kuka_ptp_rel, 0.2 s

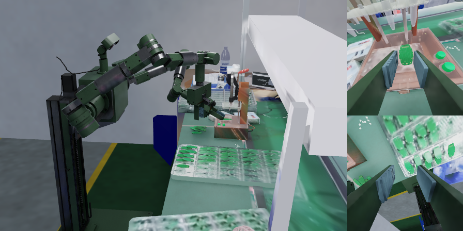R joints 34 98 -27 -61 135 83 85, 458 -40 190, 0 0 -100, -45 -89 0, 38. L joints -18 61 35 -129 -24 78 -109, 571 222 95, 86 -6 -50, -14 -98 -13, 27. Camera 519 -1774 824, -10 93 -34, 99 10 0

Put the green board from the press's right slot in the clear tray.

R: GRIP(38.2)
L: PTP_REL {A1 0.09, A2 -0.78, A3 -0.08, A4 0.06, A5 0.63, A6 -1.12, A7 0.31}
L: GRIP(28.0)
